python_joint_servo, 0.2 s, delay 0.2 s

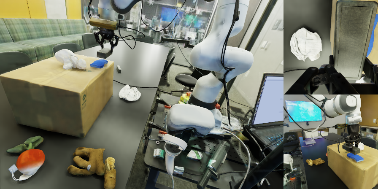R joints -75 23 74 -115 -32 119 92, 582 -94 361, 3 -14 -99, 98 19 1, 51. Camera 179 664 566, 17 -86 -49, -95 -28 15
arm.servo_j([-1.316, 0.397, 1.292, -2.000, -0.564, 2.086, 1.612])
arm.gripper.move(0.051)

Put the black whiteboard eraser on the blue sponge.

arm.servo_j([-1.085, 0.516, 1.099, -1.855, -0.638, 2.032, 1.767])
arm.gripper.move(0.011)
